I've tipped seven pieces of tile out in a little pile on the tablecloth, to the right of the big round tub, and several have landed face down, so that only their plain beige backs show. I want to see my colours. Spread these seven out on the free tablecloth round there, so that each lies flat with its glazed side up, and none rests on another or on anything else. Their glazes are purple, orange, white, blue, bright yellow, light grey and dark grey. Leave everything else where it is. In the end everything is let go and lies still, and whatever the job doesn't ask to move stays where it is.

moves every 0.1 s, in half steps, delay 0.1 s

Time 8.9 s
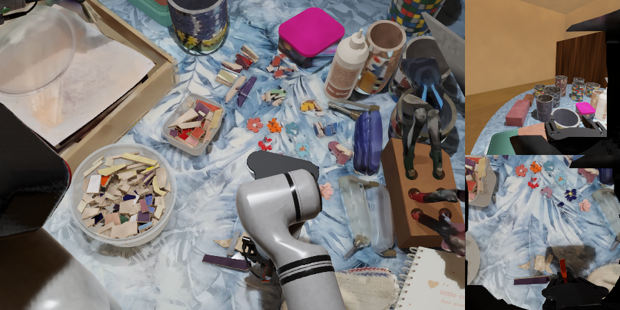C566 R514737306502600503596499471012e524654253 L450680414582527551553499415062e377672321

R506520500
R500516500
R497508501500498500514
R498504499500498500510
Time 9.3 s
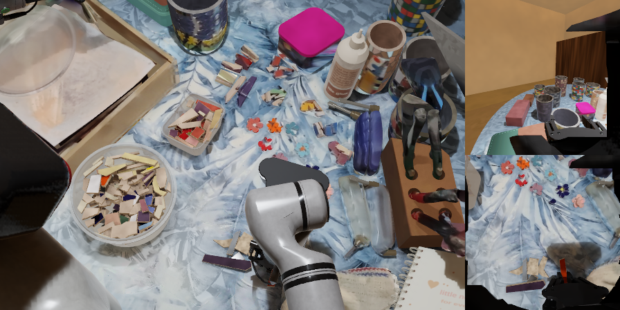C566 R516741306502600502595499467013e524655252 L450680414582527551553499415062e377672321

R499502502500500500506
hold
hold
hold
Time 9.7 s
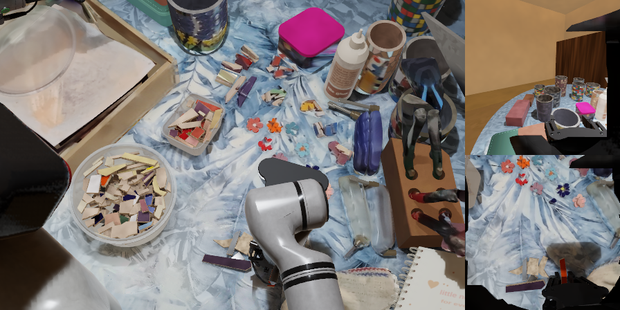C566 R516741306502600502595499468021e524655252 L450680414582527551553499415062e377672321

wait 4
R497490501
R497478501502498501500
R491472501500480500500
R487474501499464497500
R475480504499444497505
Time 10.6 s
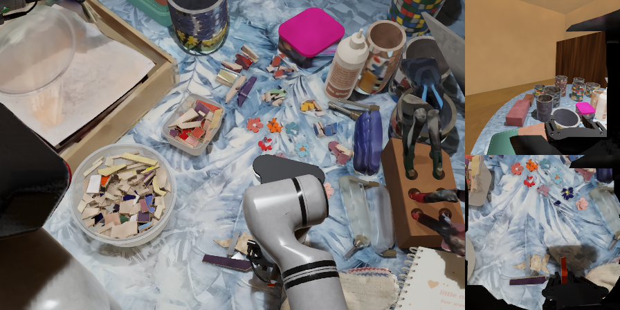C566 R514737306502600503597499477021e525654253 L450680414582527551553499415062e377672321

R471484504498432499505
R466486506498426499500
R464488510498420499500
R462492509498418499500
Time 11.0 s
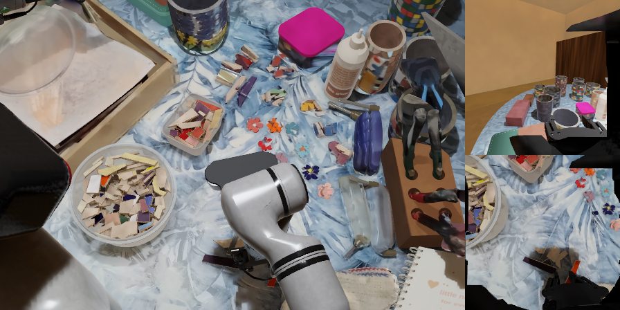C566 R508734307501600502596498527025e527650257 L450680414582527551553499415062e377672321

R462494511500418500500e498490529
R462496509500418500500e496492528
R459498508498418499500
R462500509498428499500
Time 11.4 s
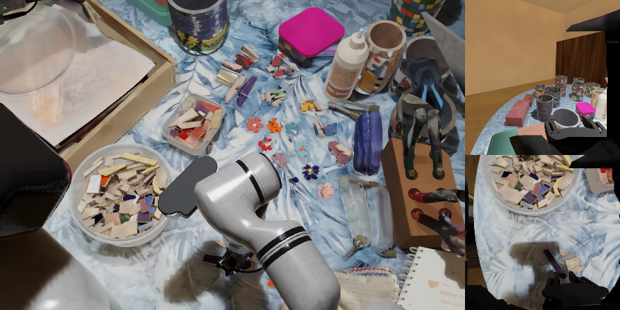C566 R500733308501600501563499578025e528647263 L450680414582527551553499415062e377672321

R465502508499436502500
R474506505499452502500
R481510506500464500500
R488508504500482500500
